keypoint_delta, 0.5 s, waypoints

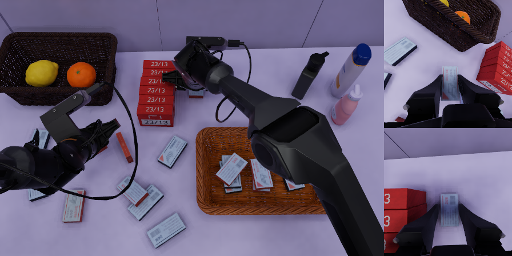R 10 666 491, 1 91 42, 100 0 -3, 45. L -230 628 311, -11 80 59, 84 -25 48, 33. Camera 685, 0 88 47, 100 0 0

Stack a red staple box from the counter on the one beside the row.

R574414451474505470481509496 L591439615600492460601506504
